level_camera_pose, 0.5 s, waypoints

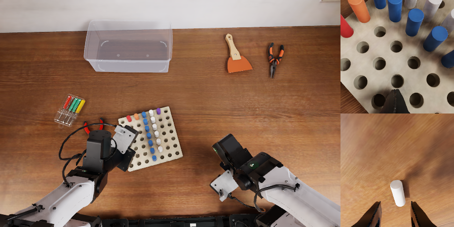R 217 746 114, 18 95 24, -72 -4 69, 29. L -130 765 188, 34 76 55, 86 -1 -52, 0. Camera 794, 1 93 37, 100 -1 0
R554687279518595524428496569029 L467691297534576555586499448000

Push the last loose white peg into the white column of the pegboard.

R557685282521589540420492559030 L466693295532579552586499449000
